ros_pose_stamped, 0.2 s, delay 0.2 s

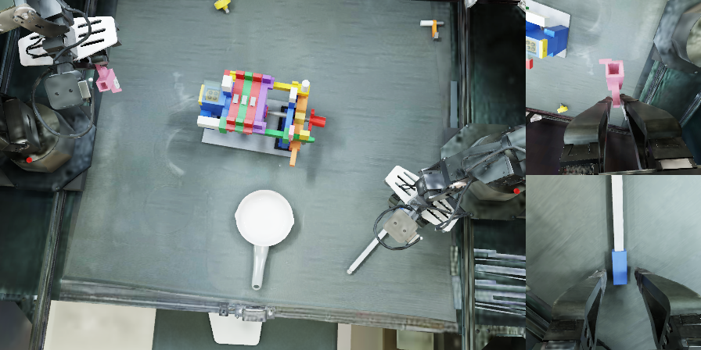R -97 -289 23, -19 15 -97, 63 77 0, 32. L 85 291 263, 5 -10 -99, -25 96 -11, 8. Camera -272 -11 1031, 23 1 -97, 7 -100 0
right_pose: {position: {x: -0.0969, y: -0.2893, z: 0.0227}, orientation: {x: -0.333, y: -0.935, z: -0.041, w: 0.114}}
right_gripper: {position: 0.0317}
left_pose: {position: {x: 0.0847, y: 0.2912, z: 0.2631}, orientation: {x: -0.129, y: 0.990, z: -0.055, w: 0.020}}
left_gripper: {position: 0.0078}

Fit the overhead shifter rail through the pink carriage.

right_pose: {position: {x: -0.0979, y: -0.2895, z: 0.0157}, orientation: {x: -0.332, y: -0.935, z: -0.043, w: 0.114}}
right_gripper: {position: 0.0321}
left_pose: {position: {x: 0.0848, y: 0.2912, z: 0.2631}, orientation: {x: -0.129, y: 0.990, z: -0.055, w: 0.020}}
left_gripper: {position: 0.0000}
